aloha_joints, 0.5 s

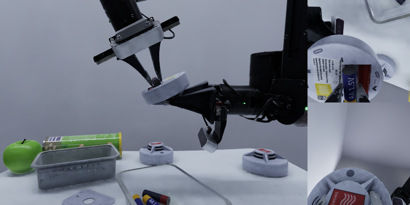R joints 13 125 43 88 -72 172, 344 -58 175, 9 100 3, -98 9 -20, 44. L joints -41 108 93 -48 8 135, 341 -19 218, 22 -41 -88, -1 91 -42, 13. Camera -46 -30 183, 100 3 -4, 3 -100 -2
[-0.722, 1.885, 1.629, -0.831, 0.134, 2.347, 0.15, 0.233, 2.176, 0.753, 1.535, -1.262, 3.010, 0.50]

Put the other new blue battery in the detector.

[-0.720, 1.894, 1.634, -0.846, 0.156, 2.361, 0.32, 0.233, 2.176, 0.753, 1.535, -1.261, 3.010, 0.00]
